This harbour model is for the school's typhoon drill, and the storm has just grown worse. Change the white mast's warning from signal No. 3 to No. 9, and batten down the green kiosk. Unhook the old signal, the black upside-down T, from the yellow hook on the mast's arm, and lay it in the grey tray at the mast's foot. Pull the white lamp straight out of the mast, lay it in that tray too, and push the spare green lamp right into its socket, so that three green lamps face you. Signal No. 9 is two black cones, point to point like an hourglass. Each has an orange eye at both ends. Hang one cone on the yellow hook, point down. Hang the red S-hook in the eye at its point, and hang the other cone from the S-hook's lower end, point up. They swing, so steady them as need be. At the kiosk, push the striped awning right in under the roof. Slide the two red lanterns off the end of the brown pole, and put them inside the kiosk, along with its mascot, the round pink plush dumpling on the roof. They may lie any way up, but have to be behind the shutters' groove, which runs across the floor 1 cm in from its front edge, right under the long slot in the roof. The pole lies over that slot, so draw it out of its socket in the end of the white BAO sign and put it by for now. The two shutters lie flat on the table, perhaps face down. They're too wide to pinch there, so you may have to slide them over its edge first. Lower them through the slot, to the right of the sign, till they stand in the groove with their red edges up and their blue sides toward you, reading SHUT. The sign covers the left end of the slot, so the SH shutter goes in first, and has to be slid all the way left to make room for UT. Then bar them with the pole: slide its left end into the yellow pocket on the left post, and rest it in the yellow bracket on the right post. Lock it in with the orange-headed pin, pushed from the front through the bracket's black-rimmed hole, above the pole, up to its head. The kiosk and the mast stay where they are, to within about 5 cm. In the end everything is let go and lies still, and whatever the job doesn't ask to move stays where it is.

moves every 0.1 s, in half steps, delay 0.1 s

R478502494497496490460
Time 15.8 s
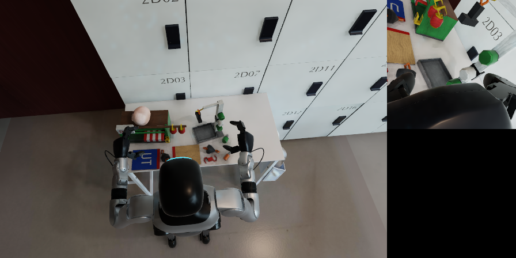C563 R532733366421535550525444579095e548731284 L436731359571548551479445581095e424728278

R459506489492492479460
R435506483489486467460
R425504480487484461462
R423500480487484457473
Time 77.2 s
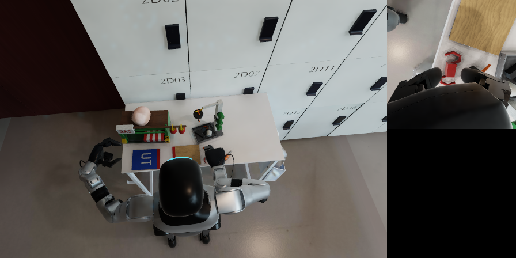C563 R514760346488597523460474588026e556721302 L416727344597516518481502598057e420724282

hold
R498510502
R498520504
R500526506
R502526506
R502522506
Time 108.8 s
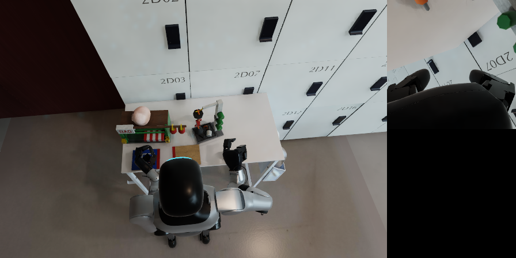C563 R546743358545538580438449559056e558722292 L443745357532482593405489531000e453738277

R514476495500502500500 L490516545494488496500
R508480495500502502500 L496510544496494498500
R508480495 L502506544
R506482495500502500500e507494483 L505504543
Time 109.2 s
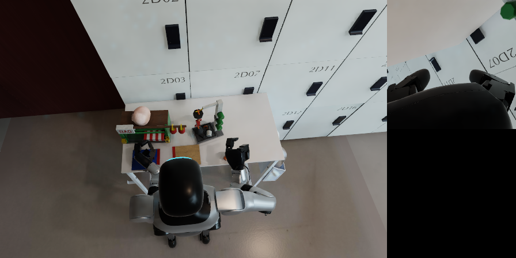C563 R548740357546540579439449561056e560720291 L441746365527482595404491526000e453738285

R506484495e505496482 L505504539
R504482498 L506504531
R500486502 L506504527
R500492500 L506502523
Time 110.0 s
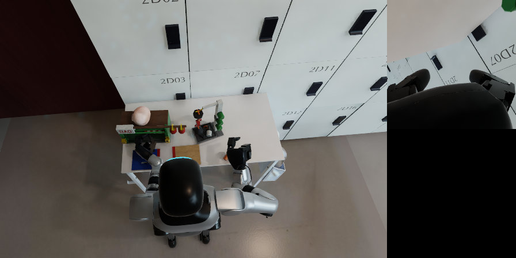C563 R549738356547540579440450562056e561719289 L440747373526483595404492525000e453736295

R498496500 L508496519
R500496502 L509496515
L509496509
L511494507
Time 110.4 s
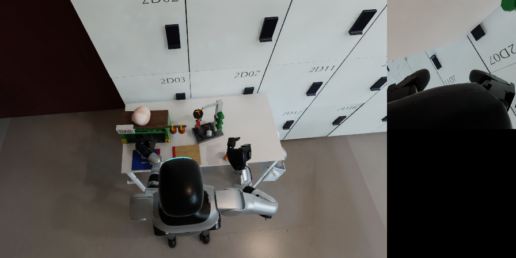C563 R549738356547539579439450561056e561719288 L440748375526484595403492525000e453735297

L511492507
L511492507
L511492507
L510492505
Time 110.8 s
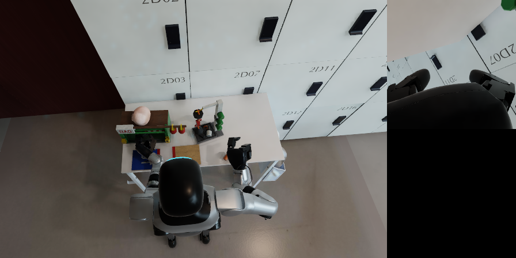C563 R549738356547539579439449561056e561719288 L440748375526484595403493525000e453735298

L508494503
L506494502
L506494502
L504494502
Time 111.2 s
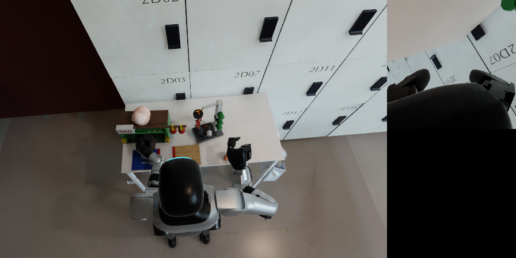C563 R549738356547539579439449561056e561719288 L440748375525484595403493524000e453735298

L504496502
L504496502
L504496502
L504496502
L502496502
L502496502
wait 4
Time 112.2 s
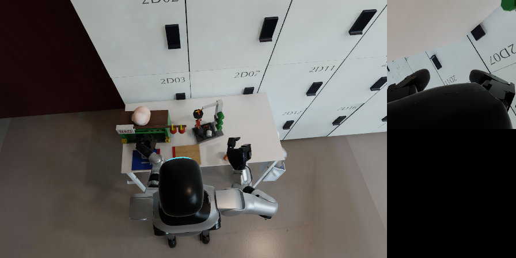C563 R549738356547539579439449561056e561719288 L441747375526483595403493525000e453735297

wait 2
L502500472
L503500442
L499504436498498502540
L498506448496498502540
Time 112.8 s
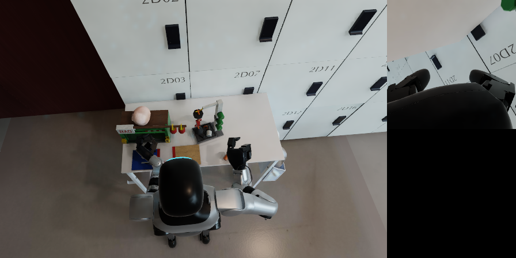C563 R549738356547539579439449561056e561719288 L442745369528481594404491527005e453737291

L511502469492506505540
L520500480489512509530
L537492485487522517521
L547490484484528521514
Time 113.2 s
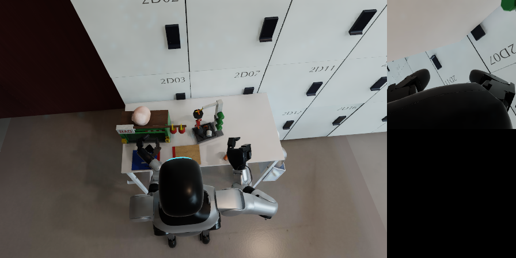C563 R549738356547539579439449561056e561719288 L448741367539483591408487537037e452738285

L554488480482532525510
L558486481482534525508
L558486479482532525506
L558488479480532524506
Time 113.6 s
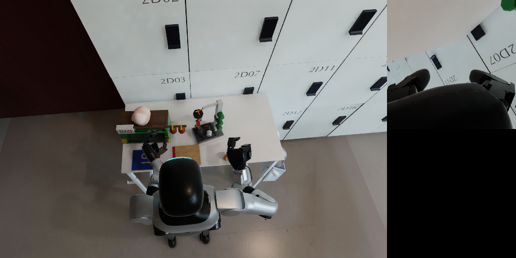C563 R549738356547539579439449561056e561719288 L460735365561494579422476558042e449738282

L554492478480530526505
L552492478480530528505
L550490480480530528505
L546492480480528528505
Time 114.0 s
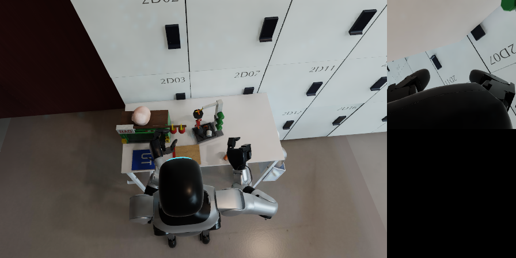C563 R549738356547539579439449561056e561719288 L473729362578511562443470577042e445737285

L540496481477526530505
L538498483477526530500
L531500485477524532500
L527502486477522532500
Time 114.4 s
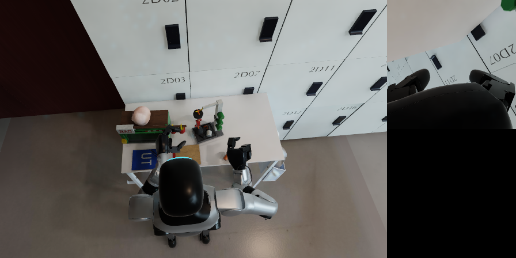C563 R549738356547539579439449561056e561719288 L484724359586530541468468589043e442734294

L519502492475520534500
L514504495475518536500
L508506501473516536500
L504508502473514536500
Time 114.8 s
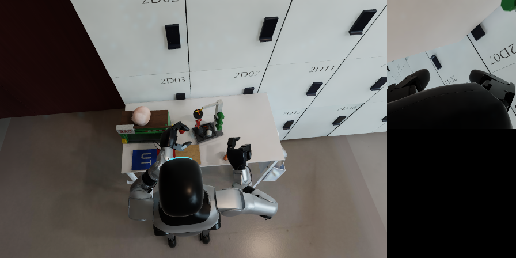C563 R549738356547539579439449561056e561719288 L491720358583552522492471595043e440727308

L496510506475510534500
L489512509475506534500
L485512513477504532500
L483508517480500528500
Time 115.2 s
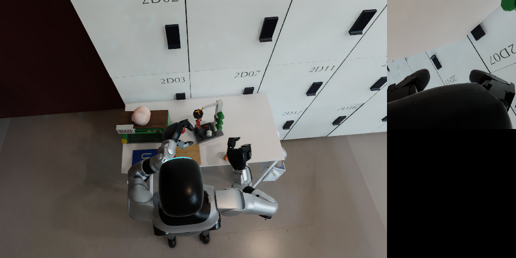C563 R549738356547539579439449561056e561719288 L493718357571570507510480597043e440716319

L478508522479498530500
L474506526479496534500
L465504531481494539500
L463504533481492541500
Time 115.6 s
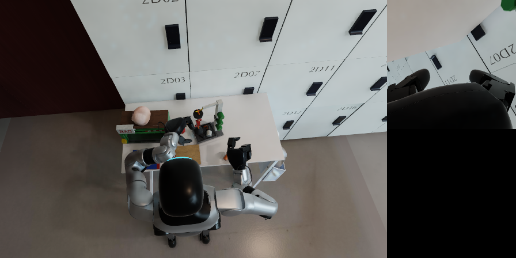C563 R549738356547539579439449561056e561719288 L492718359556583499518490598043e440704325

L459506541483486541500
L456506547485480539500
L451508554491474537500
L453510556495470532500
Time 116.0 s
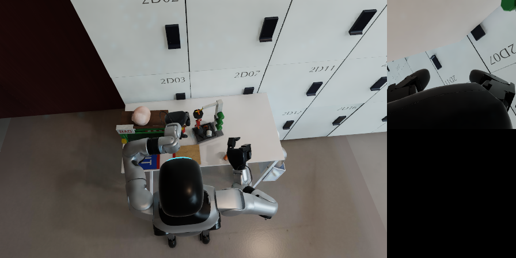C563 R549738356547539579439449561056e561719288 L487718366527596493516503599043e443690329

L464508543498474520500
L473514536501476510500
L479518530506478504500
L483516531508480501500
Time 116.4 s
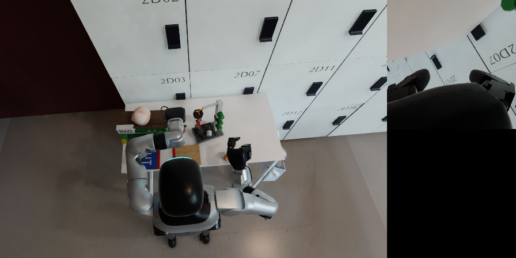C563 R549738356547539579439449561057e561719288 L484722370515599494508505600043e447686330

L482512529510482501500
L482508527508482501500
L484508525508482499500
L484508525508482499500
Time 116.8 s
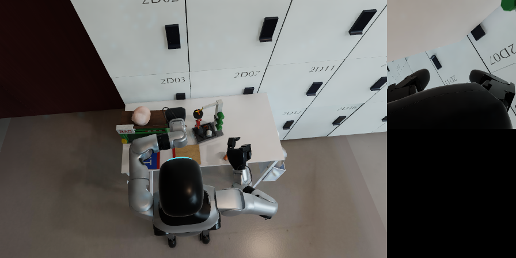C563 R549738356547539579439449561057e561719288 L483725373512599497503502600043e450689331

L484508523508484499500
L484506521508484499500
L483502517506486498500
L485498515504488496500
